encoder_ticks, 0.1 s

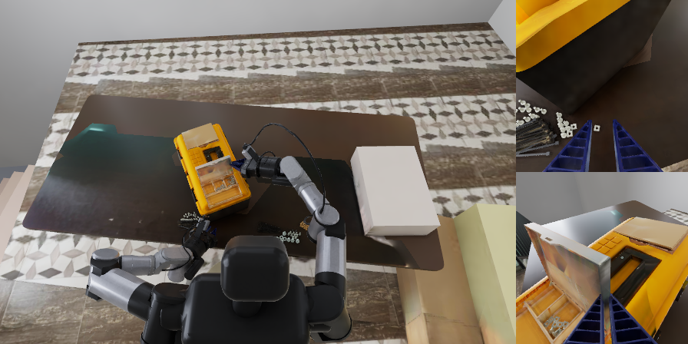R joints -83 -28 63 -37 33 -44 17, 603 88 283, 33 89 -30, 92 -38 -11, 8. L joints -43 73 -84 -126 -21 48 -8, 383 182 85, 75 -29 -60, -37 -93 -1, 24. Camera -93 -38 1390, 51 1 -86, 0 -100 -1
1099,1731,2767,1631,2426,1550,2242,8,1561,2882,1090,612,1810,2591,1960,24

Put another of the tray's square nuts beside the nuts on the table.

1099,1731,2767,1631,2426,1550,2242,3,1371,2977,1079,487,2115,2582,2117,25
